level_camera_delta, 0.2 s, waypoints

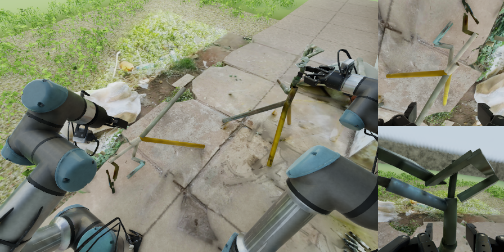R 541 460 724, -53 22 82, 81 -15 57, 52. L -287 517 443, 11 87 47, -97 0 24, 88. Camera 945, 0 76 65, 100 0 0

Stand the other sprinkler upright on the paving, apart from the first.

R508497487500500500501
